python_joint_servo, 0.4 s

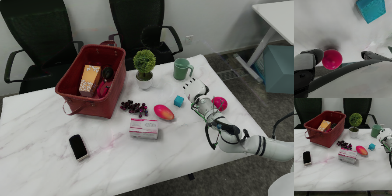R joints 2 -31 -117 109 -26 -52 44, 409 -257 92, 3 -51 -86, 97 -20 15, 84, tips 7 34 159, 4 144 168, -5 87 92, -23 87 84, -42 90 82. Camera 158 229 764, 49 -33 -81, -57 -82 -1
arm.servo_j([0.036, -0.549, -2.048, 1.910, -0.450, -0.906, 0.766])
arm.gripper.move(0.084)
arm.move_thumb(0.007, 0.034, 0.159)
arm.move_index(0.004, 0.144, 0.168)
arm.move_middle(-0.005, 0.087, 0.092)
arm.move_ring(-0.023, 0.087, 0.084)
arm.move_little(-0.042, 0.090, 0.082)

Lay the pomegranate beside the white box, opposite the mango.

arm.servo_j([-0.024, -0.478, -2.029, 1.906, -0.446, -0.865, 0.797])
arm.gripper.move(0.090)
arm.move_thumb(0.007, 0.035, 0.159)
